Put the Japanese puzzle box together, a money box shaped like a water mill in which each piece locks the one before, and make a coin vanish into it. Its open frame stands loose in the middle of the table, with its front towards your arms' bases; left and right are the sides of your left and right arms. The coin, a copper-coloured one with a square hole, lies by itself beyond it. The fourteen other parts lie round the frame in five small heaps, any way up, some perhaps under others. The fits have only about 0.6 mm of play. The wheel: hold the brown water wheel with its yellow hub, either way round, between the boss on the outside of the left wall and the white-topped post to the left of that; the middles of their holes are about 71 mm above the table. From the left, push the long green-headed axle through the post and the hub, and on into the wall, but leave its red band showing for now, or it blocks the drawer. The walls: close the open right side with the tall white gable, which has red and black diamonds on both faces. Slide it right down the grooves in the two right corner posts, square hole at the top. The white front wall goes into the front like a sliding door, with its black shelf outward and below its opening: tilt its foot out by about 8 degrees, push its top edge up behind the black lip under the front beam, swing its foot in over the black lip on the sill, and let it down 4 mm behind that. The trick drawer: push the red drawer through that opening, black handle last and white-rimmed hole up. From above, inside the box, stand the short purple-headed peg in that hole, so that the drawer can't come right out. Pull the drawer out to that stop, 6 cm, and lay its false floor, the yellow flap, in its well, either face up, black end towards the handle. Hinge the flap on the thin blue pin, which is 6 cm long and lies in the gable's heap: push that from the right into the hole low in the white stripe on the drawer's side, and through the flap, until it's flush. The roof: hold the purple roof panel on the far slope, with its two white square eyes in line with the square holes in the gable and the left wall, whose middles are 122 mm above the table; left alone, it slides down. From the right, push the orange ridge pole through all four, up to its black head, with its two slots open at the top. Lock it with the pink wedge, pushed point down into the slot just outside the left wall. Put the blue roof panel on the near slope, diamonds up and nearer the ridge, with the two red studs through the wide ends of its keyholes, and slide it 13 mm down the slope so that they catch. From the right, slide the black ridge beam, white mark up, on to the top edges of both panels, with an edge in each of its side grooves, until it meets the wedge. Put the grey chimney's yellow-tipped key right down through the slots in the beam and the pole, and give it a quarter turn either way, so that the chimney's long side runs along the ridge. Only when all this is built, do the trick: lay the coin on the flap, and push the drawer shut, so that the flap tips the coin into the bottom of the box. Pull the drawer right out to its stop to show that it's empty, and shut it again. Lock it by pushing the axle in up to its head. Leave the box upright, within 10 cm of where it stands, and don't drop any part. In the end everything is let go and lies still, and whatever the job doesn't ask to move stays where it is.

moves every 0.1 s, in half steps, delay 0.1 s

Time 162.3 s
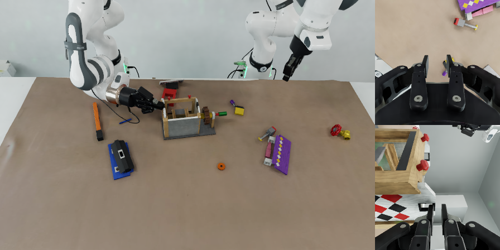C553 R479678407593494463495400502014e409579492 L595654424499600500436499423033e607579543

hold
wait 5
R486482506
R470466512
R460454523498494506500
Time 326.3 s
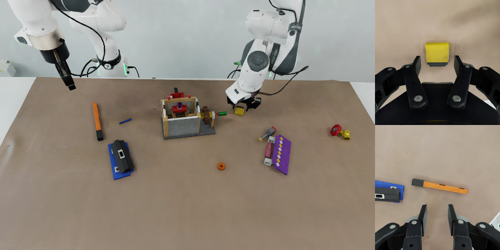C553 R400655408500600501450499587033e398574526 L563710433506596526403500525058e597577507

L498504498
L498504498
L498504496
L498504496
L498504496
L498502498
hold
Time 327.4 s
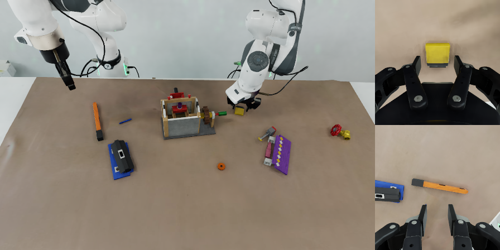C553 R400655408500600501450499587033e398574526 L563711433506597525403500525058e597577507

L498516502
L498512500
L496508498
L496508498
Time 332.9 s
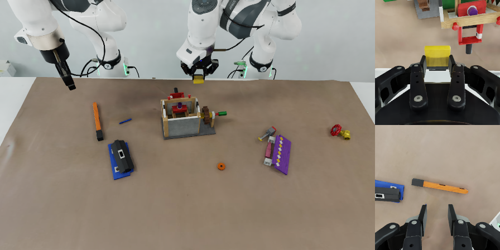C553 R400655408500600501450499587033e398574526 L509667434501597523400502497039e588579504

L398552492502482504490
L412560491502482504490
L426560491502482504490
L448542491502486502490
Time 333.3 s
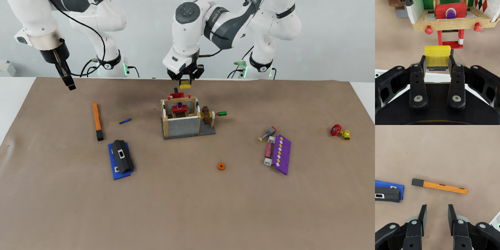C553 R400655408500600501450499587033e398574526 L497676434499597524401502489039e584581498

L462536491500490502490
L470530492500492504490
L474530492498492504490
L478526494498492502490
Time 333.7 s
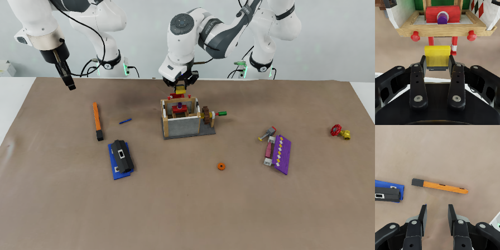C553 R400655408500600501450499587033e398574526 L494681433498597525401501487039e581583494

L482526498498494502490
L486524500
L490524498
L492524498
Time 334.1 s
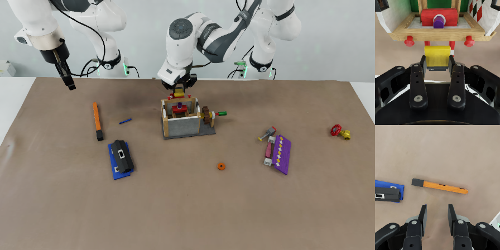C553 R400655408500600501450499587033e398574526 L493684433497597525401501486039e580584493

L492526500
L494526500
L494520500
L494514500
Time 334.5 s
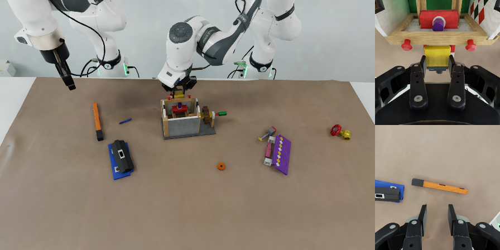C553 R400655408500600501450499587033e398574526 L493687433497597525401501485039e580585492

L492510498
L492506498
L494506500
L498504500
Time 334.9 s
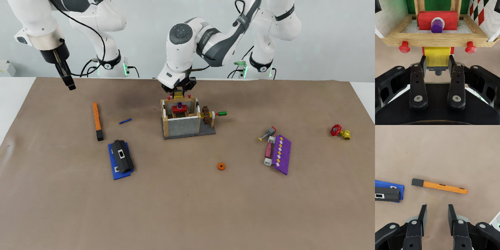C553 R400655408500600501450499587033e398574526 L492688433497597524401500484039e580585492

hold
hold
hold
hold
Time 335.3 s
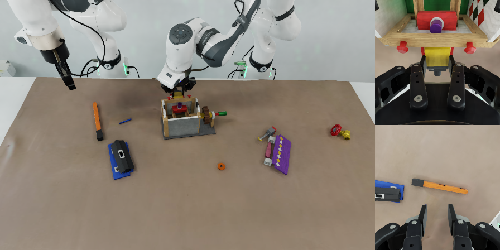C553 R400655408500600501450499587033e398574526 L492689433496597524401500484039e579585492

L500504498
L500508496
L500508498
L500508498
L500506498
hold
L500506498
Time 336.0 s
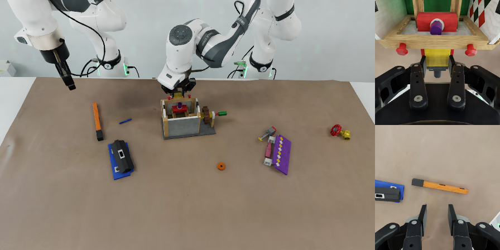C553 R400655408500600501450499587033e398574526 L492689433496597524401500484039e579585492

L500508498
L500512498
L500514498
L500514500
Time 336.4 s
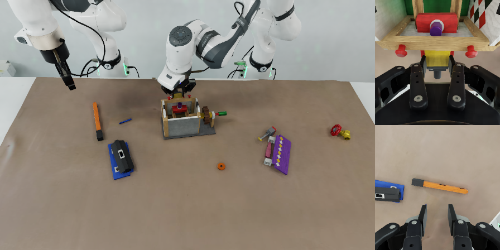C553 R400655408500600501450499587033e398574526 L492691433496597524401500484039e579585491

L500514500
L500512500
L500512498
L500512498
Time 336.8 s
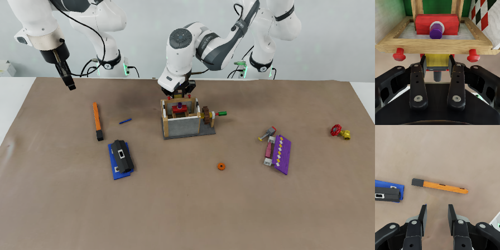C553 R400655408500600501450499587033e398574526 L492692433496597524401500484039e579585491

L500514500
L500510500
L500506500
hold
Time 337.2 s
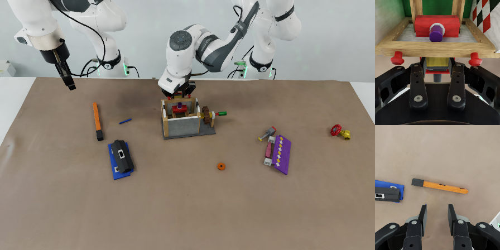C553 R400655408500600501450499587033e398574526 L492694433496597524401500484039e579586490

hold
L500502500502500500514
L500502500502500500511
L500502500502500500511
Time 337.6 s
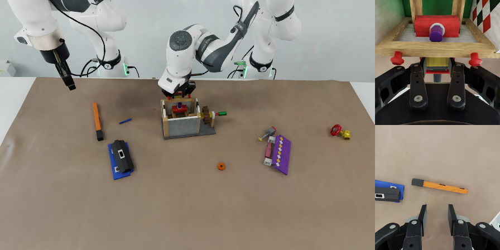C553 R400655408500600501450499587033e398574526 L492694433496597524401500484041e579586490

L500502500502500500507
hold
hold
hold
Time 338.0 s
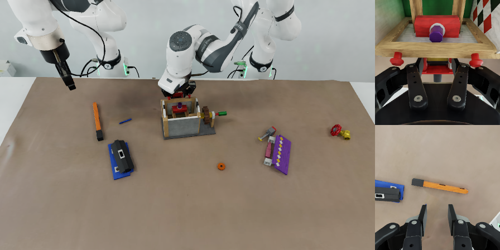C553 R400655408500600501450499587033e398574526 L492694433497597524401501484050e579586490

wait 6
L498478500
L498458500
L498438500496500500500
L498424500490500500500
L502430504474500498500
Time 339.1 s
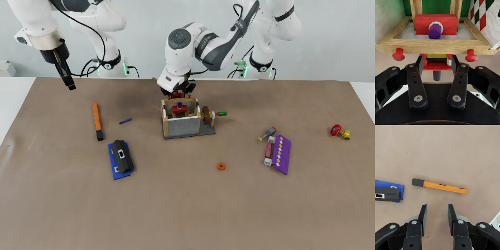C553 R400655408500600501450499587033e398574526 L491689432497597524401500484050e579585491

L506440510460500493500
L508466516454498491500
L510490522456498493500
L514510520468500495467
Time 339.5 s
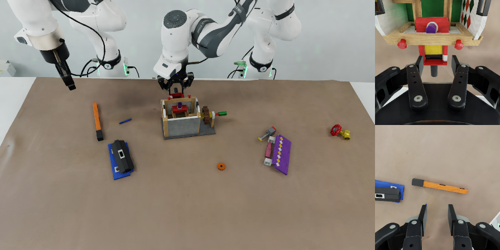C553 R400655408500600501450499587033e398574526 L489684432500600507401501484050e580583496

L518516514480500498467
L520516508488498500468
L516512504490498500485
L514510502490498500500
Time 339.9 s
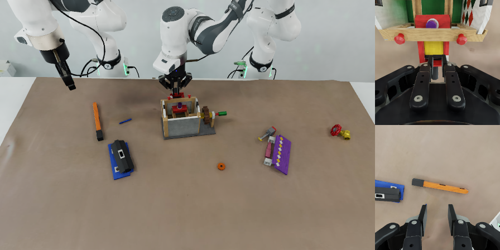C553 R400655408500600501450499587033e398574526 L490687433501600502401501484017e581582499

L514510500490498500500
L512506500492498500500
L510502502492498500500
L510498500492500500500
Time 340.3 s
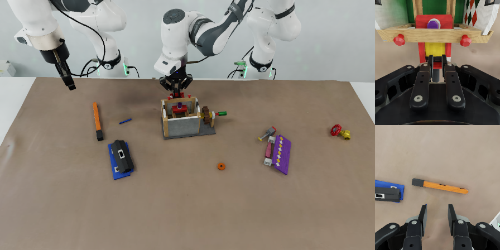C553 R400655408500600501450499587033e398574526 L491689433501600502401501484017e581582499

L508496500492500502500
L508496500492500502500
L508496500492500502500
L510494502494498500500
L510492504
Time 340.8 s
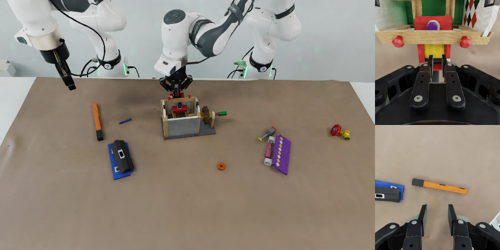C553 R400655408500600501450499587033e398574526 L491690433500600500401500484017e581582499

L508490504
L504492504
L502496502
hold
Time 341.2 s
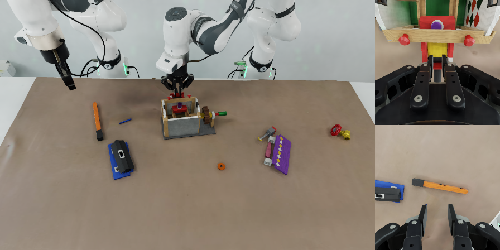C553 R400655408500600501450499587033e398574526 L492688433501600498401500483017e582581501

L498504500
L496504500
L496504500
L496504500
L496504498
L496502498
L496502498
L496502498
L496502498
L496502498
L496502498
L496502498
L496502498
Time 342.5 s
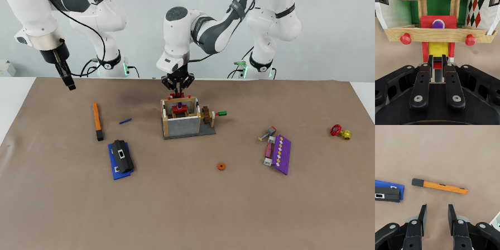C553 R400655408500600501450499587033e398574526 L492688434501600498401500483017e582581501

L496500498
L496498498
L496498498
L498498498
L498498500
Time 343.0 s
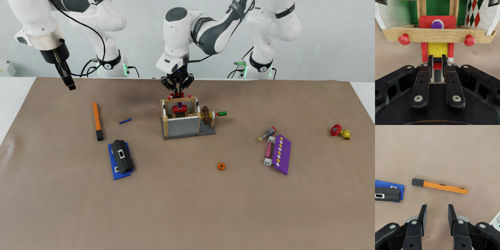C553 R400655408500600501450499587033e398574526 L492689433500600498401500483017e582581501

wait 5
L502504500
L502510500500502500500
L502510500
L502508500
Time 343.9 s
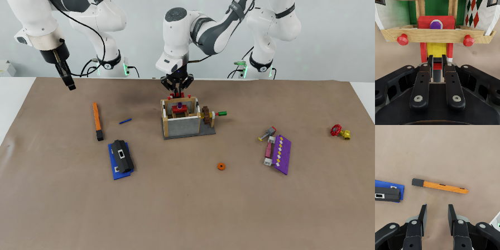C553 R400655408500600501450499587033e398574526 L491689433501600498401500484017e582581500

L500504500
hold
L500506500
L500510500
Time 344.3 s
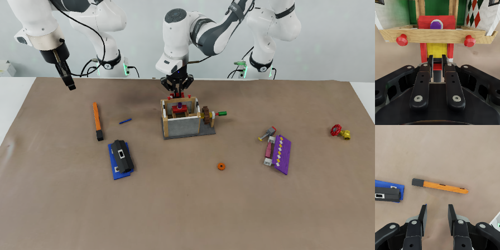C553 R400655408500600501450499587033e398574526 L491690433501600498401500484017e582581500

L502510500
L502510502
L504508502
L504504502
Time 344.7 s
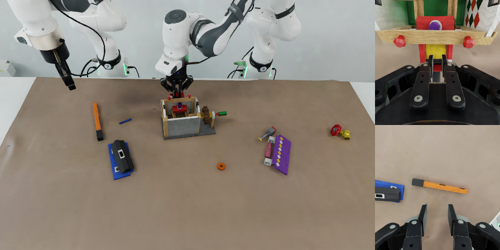C553 R400655408500600501450499587033e398574526 L491691433500600498401500484017e581581500

L504504502
L504502502
L504502502
L506502502
L504502502
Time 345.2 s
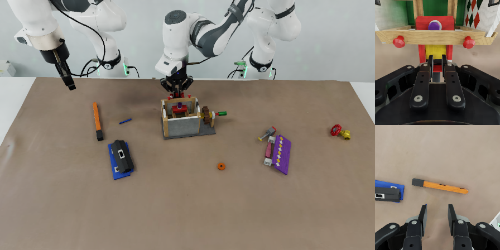C553 R400655408500600501450499587033e398574526 L491691433500600498401500484017e581582499

L504500502
L504498500
L504496500
L504496500
L504496500
L504496500
L504496500
L504496500
L504496500
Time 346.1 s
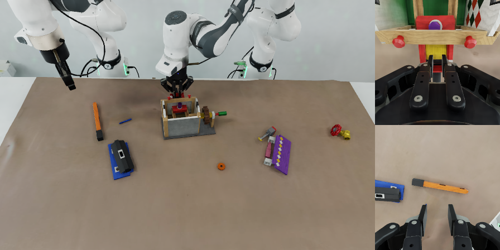C553 R400655408500600501450499587033e398574526 L491691433500600498401500485017e581581500

hold
hold
hold
L500506500
